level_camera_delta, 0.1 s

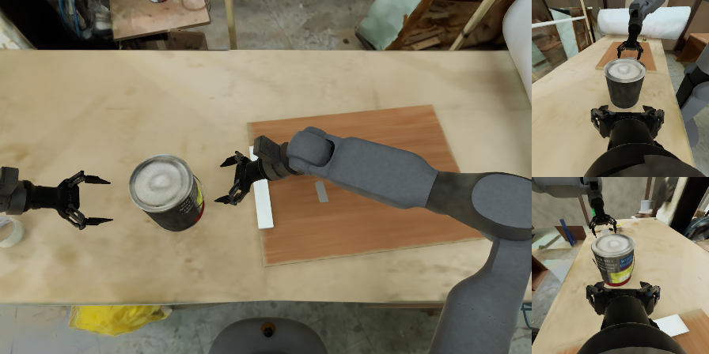R -124 784 338, -76 65 4, 8 4 100, 102. L -389 772 283, 70 68 20, 25 2 -97, 102. Camera 912, 1 91 42, 100 -1 0

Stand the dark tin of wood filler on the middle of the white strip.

R492499498502491502499 L507504507499505502500
